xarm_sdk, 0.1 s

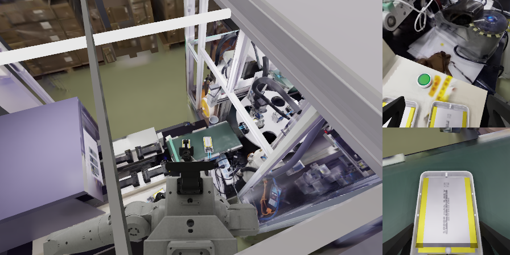R 601 40 198, 77 4 -63, 6 -100 0, 68. L 192 148 223, 55 -57 -60, -72 -69 0, 89. Camera -107 -3 1599, 54 0 -84, 1 -100 0
right.set_servo_cartesian([601.5, 39.6, 197.7, 179.6, -50.8, 3.5])
right.set_gripper_position(639)
left.set_servo_cartesian([192.3, 148.3, 223.2, -179.9, -52.8, -46.2])
left.set_gripper_position(837)

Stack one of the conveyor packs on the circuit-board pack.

right.set_servo_cartesian([601.3, 38.6, 192.6, 179.6, -50.7, 3.6])
right.set_gripper_position(850)
left.set_servo_cartesian([220.8, 138.5, 233.8, -179.9, -54.3, -42.7])
left.set_gripper_position(848)
